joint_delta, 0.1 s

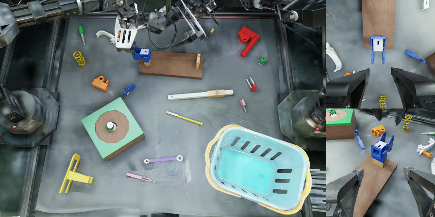R joints -52 37 -1 80 72 -124, 264 1 103, -48 82 -32, 86 51 1, 61. L joints 32 12 5 -2 71 36, 216 120 129, -1 -5 -100, -100 7 1, 37. Camera -248 -5 862, 32 2 -95, 2 -100 -2

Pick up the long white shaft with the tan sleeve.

R515476520467488545476 L538439513491524495499
